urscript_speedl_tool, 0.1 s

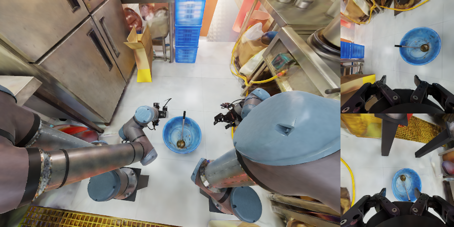R 315 714 305, -35 93 -11, -93 -32 20, 88. L -110 682 389, 6 87 49, -7 50 -86, 87. Camera 1208, -3 87 50, 100 4 0

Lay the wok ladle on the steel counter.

speedl(in_tool([-0.012, -0.010, 0.048, -0.04, 0.08, 0.02]), a=5) # right
rq_move(0) # right
speedl(in_tool([0.024, 0.021, 0.047, 0.01, 0.00, -0.21]), a=5) # left
rq_move(0) # left
